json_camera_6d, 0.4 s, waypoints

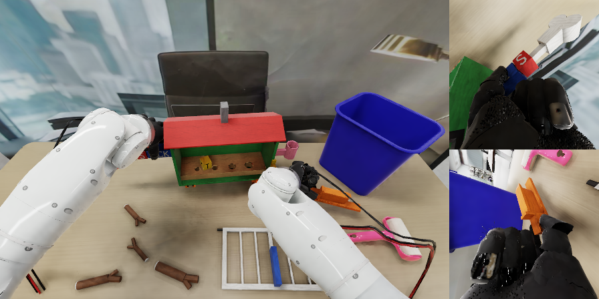R 264 129 628, 67 66 34, -34 68 -65, 15, tips -17 -139 201, -14 -158 194, -21 -125 110, -6 -125 109, 8 -117 98. L -205 5 621, -2 69 72, -12 -72 68, 26, tips -15 124 206, -4 159 198, -19 123 108, -9 124 94, 8 116 92. Camera 612, 0 -69 -72
{"right": {"position": [0.264, 0.129, 0.628], "rotation": [0.663, -0.318, -0.677, -0.340, 0.678, -0.652], "gripper": 0.015, "thumb": [-0.017, -0.139, 0.201], "index": [-0.014, -0.158, 0.194], "middle": [-0.021, -0.125, 0.110], "ring": [-0.006, -0.125, 0.109], "little": [0.008, -0.117, 0.098]}, "left": {"position": [-0.205, 0.005, 0.621], "rotation": [-0.993, 0.068, -0.099, -0.117, -0.722, 0.682], "gripper": 0.026, "thumb": [-0.015, 0.124, 0.206], "index": [-0.004, 0.159, 0.198], "middle": [-0.019, 0.123, 0.108], "ring": [-0.009, 0.124, 0.094], "little": [0.008, 0.116, 0.092]}}

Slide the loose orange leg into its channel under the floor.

{"right": {"position": [0.205, 0.164, 0.589], "rotation": [0.690, -0.383, -0.613, -0.210, 0.705, -0.677], "gripper": 0.000, "thumb": [-0.017, -0.139, 0.201], "index": [-0.014, -0.158, 0.194], "middle": [-0.021, -0.125, 0.110], "ring": [-0.006, -0.125, 0.109], "little": [0.008, -0.117, 0.098]}, "left": {"position": [-0.205, 0.004, 0.621], "rotation": [-0.993, 0.068, -0.099, -0.117, -0.722, 0.682], "gripper": 0.000, "thumb": [-0.015, 0.124, 0.206], "index": [-0.004, 0.159, 0.198], "middle": [-0.019, 0.123, 0.108], "ring": [-0.009, 0.124, 0.094], "little": [0.008, 0.116, 0.092]}}
